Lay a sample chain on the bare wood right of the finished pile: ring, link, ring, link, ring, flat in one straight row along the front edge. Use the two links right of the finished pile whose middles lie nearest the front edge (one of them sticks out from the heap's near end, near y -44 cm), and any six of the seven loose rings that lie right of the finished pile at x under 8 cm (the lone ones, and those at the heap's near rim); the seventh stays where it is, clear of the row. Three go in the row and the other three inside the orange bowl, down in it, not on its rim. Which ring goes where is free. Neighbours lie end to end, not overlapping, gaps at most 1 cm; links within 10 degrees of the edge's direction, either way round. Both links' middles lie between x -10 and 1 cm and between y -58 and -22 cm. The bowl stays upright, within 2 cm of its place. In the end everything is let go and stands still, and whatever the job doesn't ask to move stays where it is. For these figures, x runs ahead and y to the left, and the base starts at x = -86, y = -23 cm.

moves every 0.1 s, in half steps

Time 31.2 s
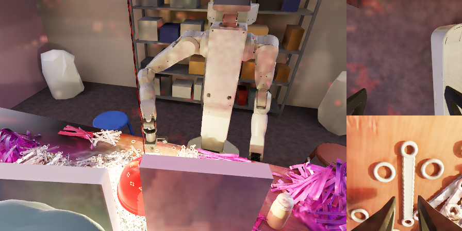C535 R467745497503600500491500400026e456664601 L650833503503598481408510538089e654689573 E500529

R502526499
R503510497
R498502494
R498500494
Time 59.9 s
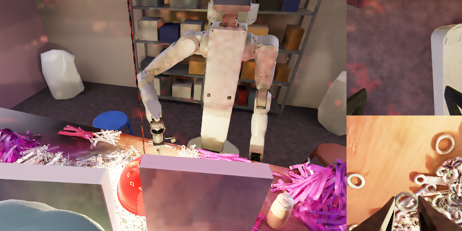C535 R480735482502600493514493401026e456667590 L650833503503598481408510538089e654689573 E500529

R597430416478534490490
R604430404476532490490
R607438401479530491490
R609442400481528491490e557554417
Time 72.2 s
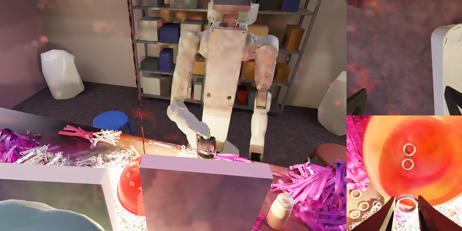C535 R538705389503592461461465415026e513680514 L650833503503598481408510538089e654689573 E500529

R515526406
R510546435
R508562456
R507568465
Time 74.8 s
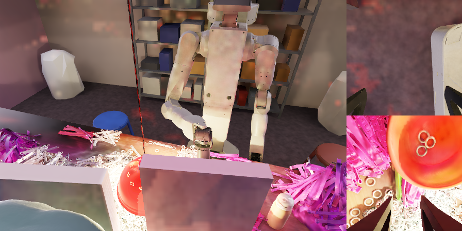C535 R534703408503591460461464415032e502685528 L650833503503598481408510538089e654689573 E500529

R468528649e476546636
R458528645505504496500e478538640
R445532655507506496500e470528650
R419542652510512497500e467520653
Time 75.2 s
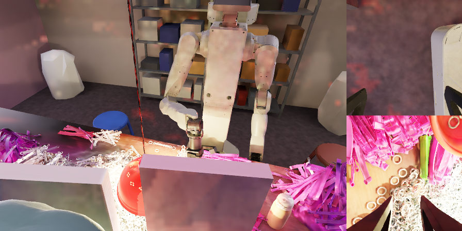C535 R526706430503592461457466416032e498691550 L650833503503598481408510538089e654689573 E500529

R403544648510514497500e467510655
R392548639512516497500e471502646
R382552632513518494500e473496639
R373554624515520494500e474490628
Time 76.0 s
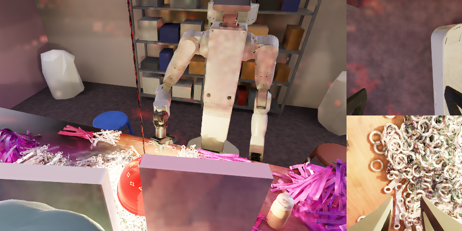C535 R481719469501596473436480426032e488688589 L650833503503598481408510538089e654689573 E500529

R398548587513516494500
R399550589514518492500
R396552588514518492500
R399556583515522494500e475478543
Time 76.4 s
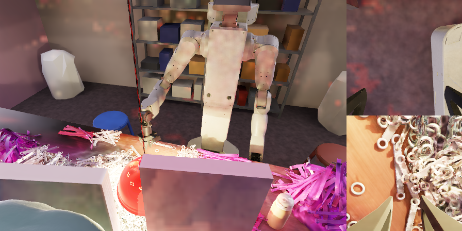C535 R459727485503598480426489434032e486684599 L650833503503598481408510538089e654689573 E500529

R401562582516524491500e472478533
R415560572517522493500
R426556561515522494500
R462552536511514495500
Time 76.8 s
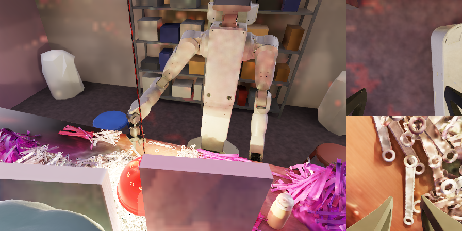C535 R442737498505599489417498445032e482682603 L650833503503598481408510538089e654689573 E500529

R488548518508506498500
R500546506506502500500
R504540501
R502524499
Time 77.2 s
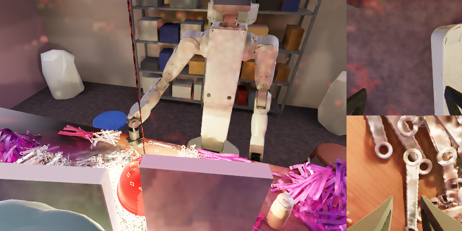C535 R441745499505600493416500446032e483682601 L650833503503598481408510538089e654689573 E500529

R504512501e496500499
R504506499e494498502
R502504501
R501504502
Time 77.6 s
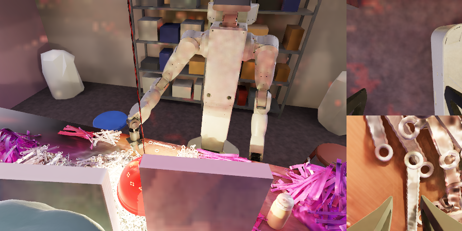C535 R441746499505600492416500446032e483682601 L650833503503598481408510538089e654689573 E500529

R503504503
R503504503
hold
hold
R499508498502500501500
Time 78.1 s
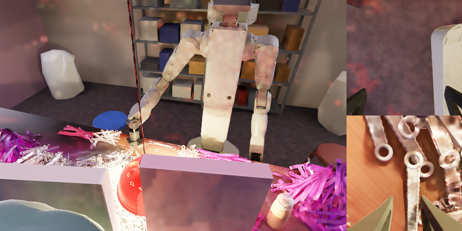C535 R442746499505600493416500446032e482682601 L650833503503598481408510538089e654689573 E500529

R497514497505498503500
R495516497
R493512496
R494514500
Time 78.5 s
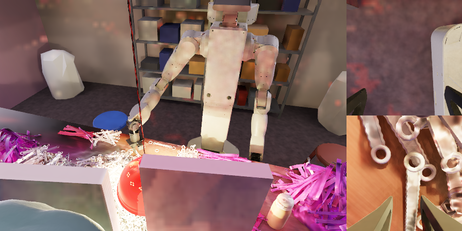C535 R441748499504600495416501446032e482682600 L650833503503598481408510538089e654689573 E500529

R498512501
R499512498
R501514498
R499514498
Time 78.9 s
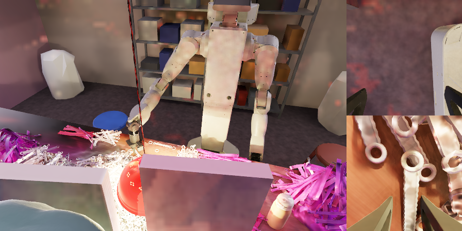C535 R440750499504600495416501446032e482682600 L650833503503598481408510538089e654689573 E500529

R501514498
R500500500
hold
hold
hold
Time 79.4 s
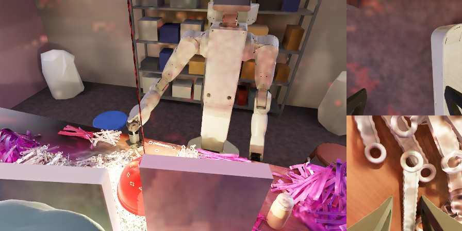C535 R440750499504600495416501446032e482682599 L650833503503598481408510538089e654689573 E500529

R502502499500500500473
R501500498500498500473
R501500498500498500486
R500502500500500500492
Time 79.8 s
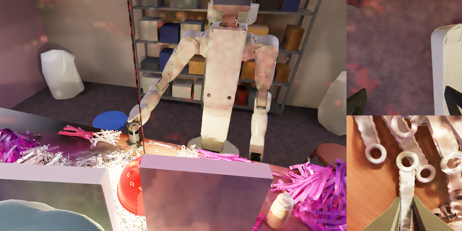C535 R440750499504600495416501446014e482682600 L650833503503598481408510538089e654689573 E500529

R501500502503500503492
R499496502505500505492
R499494502507500504490
R493494506510500505490
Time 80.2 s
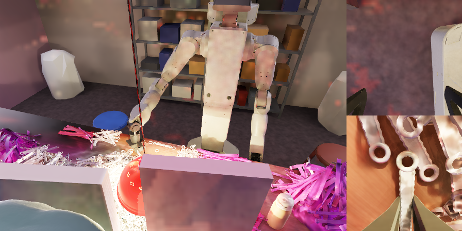C535 R441749499502600499416501445014e481682600 L650833503503598481408510538089e654689573 E500529

R485494515508500506490
R479492523505500505490
R474492532
R468492542500500500490
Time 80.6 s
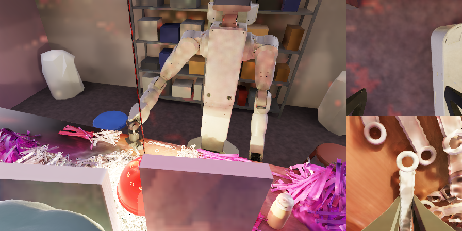C535 R437747503499600501417500445014e478679603 L650833503503598481408510538089e654689573 E500529

R473472551495488495490
R479454558489474491490
R491468571495458495490
R503494582502448501490
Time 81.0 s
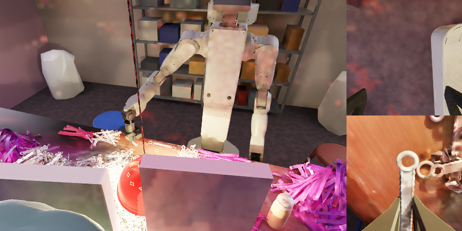C535 R432739514502600495430498428014e476672614 L650833503503598481408510538089e654689573 E500529

R518512586507442502490e469432580
R515512587507442502490e470428577
R509516574505450505490
R511522559505460505490
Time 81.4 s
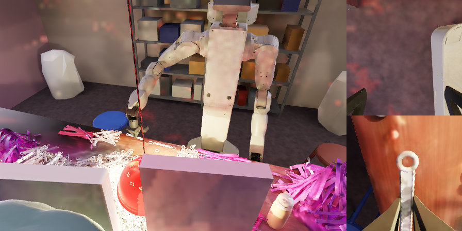C535 R435742528501600499461499408014e472661627 L650833503503598481408510538089e654689573 E500529

R520536532502478501490
R527544509502492499490
R525534493
R522520490
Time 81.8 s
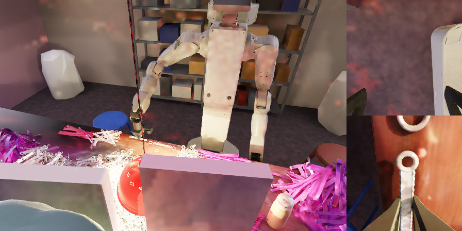C535 R441749531501600501469501405014e472660628 L650833503503598481408510538089e654689573 E500529

R512508492
R501504496
R499500496
R497500497
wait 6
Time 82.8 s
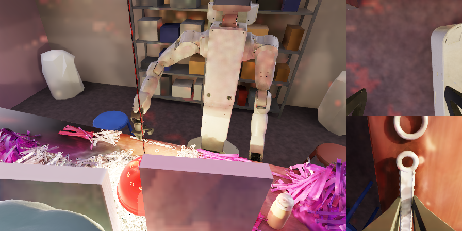C535 R442749530501600500468501405014e473661628 L650833503503598481408510538089e654689573 E500529

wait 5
R505506496
R509508493501502502490
R507506494
R506506498
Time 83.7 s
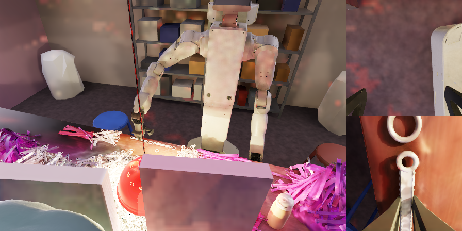C535 R442750529500600500467500406014e473662627 L650833503503598481408510538089e654689573 E500529

R502504501500500500514
R502502499500500500514
R502502499500500500511
R502504501
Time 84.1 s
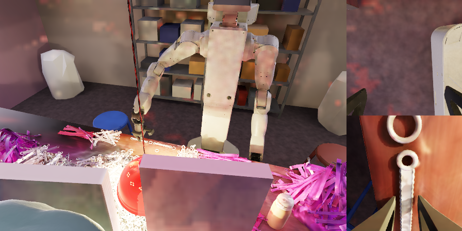C535 R442750529499600500467500406026e473662627 L650833503503598481408510538089e654689573 E500529

hold
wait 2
R500482500
R500462500
R522450483499498498516
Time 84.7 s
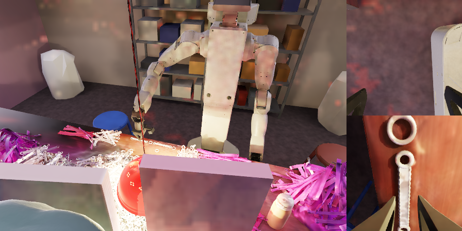C535 R443745528499600500467499406029e473662628 L650833503503598481408510538089e654689573 E500529

R543450469501498498516
R572470446499498496510
R582488429496498495500
R582496422496498495500
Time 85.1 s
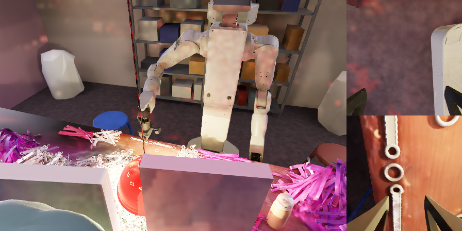C535 R457740518502600500468501405041e473665623 L650833503503598481408510539089e654689573 E500529

R579496421
R572498425497500497500
R568502431496500495500
R541516453498500499500e495520462
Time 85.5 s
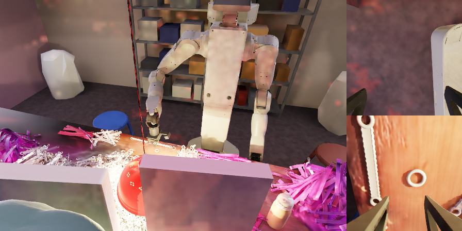C535 R473741505505600499468500405041e475672614 L650833503503598481408510539089e654689573 E500529

R519528474499500502500e488510474
R496534493502500506500
R492536502
R494520500
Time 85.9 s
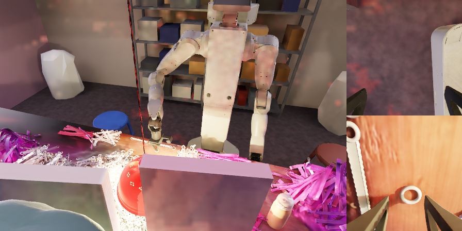C535 R474747504503600499468500405041e474674611 L650833503503598481408510538089e654689573 E500529

R497508497
hold
hold
hold
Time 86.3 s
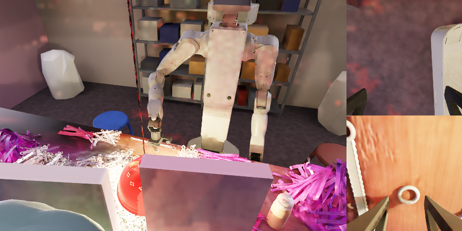C535 R474747503503600499468500405041e475674610 L650833503503598481408510538089e654689573 E500529

hold
R500512500501500504500
R501520498
R503522497501500504500
R499518496
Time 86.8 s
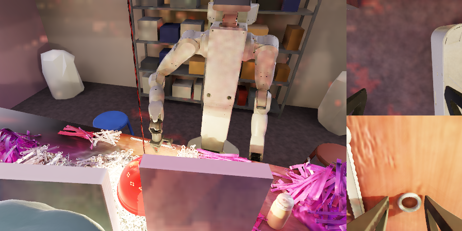C535 R474750503501600500469500405041e475675610 L650833503503598481408510538089e654689573 E500529

R497510497501502502472
R497506497500502500472
R496506495496500501483
R496504493496500501488
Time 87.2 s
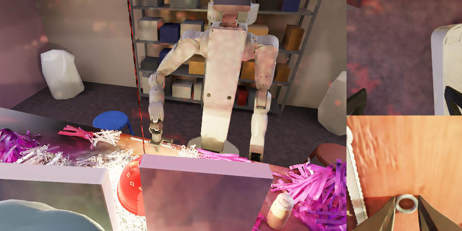C535 R475750504501600502468502405026e475675609 L650833503503598481408510538089e654689573 E500529

R496504493496500501488
R496504493496500501488
R496484493
R496462493
R473448514
R441444534
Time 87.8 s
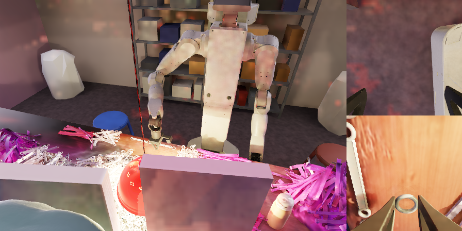C535 R471742503501600498468499405026e473672611 L650833503503598481408510538089e654689573 E500529

R410472557e447438546
R405498569e452436549
R400508572
R401512576
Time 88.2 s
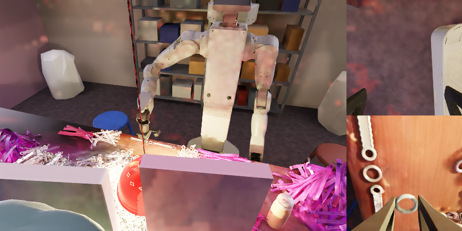C535 R452739514500600498468498405026e465661619 L650833503503598481408510538089e654689573 E500529

R404512571
R404512571
R401510570
R401508570
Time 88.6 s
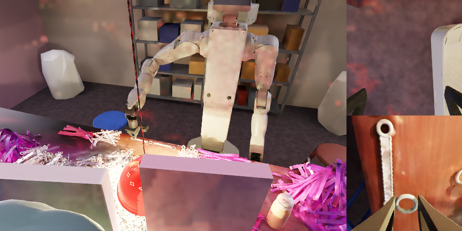C535 R432740526500600499468499405026e463654626 L650833503503598481408510538089e654689573 E500529

R403508569
R403508567
R422518554
R445528541e506510500
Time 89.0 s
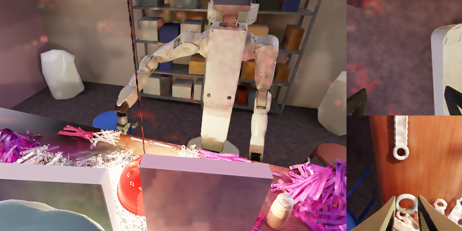C535 R414741537499600500468500405026e461650628 L650833503503598481408510538089e654689573 E500529

R487538518e517528495
R515544500
R530534489
R525516487
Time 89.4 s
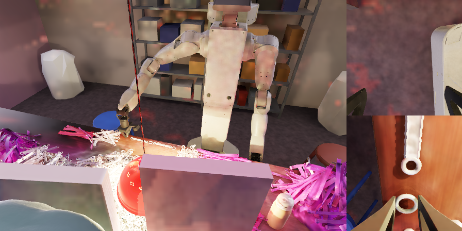C535 R417749539501600501469501405026e464654627 L650833503503598481408510538089e654689573 E500529

R508504491
R502500493
R497500497
Re506508498
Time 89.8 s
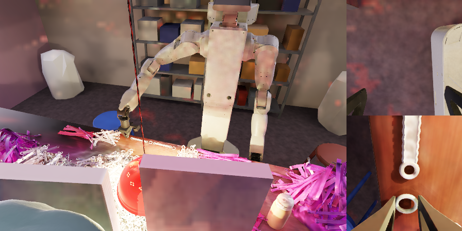C535 R417749538501600500468501405026e464655627 L650833503503598481408510538089e654689573 E500529

Re506508498
hold
hold
hold
R512502497
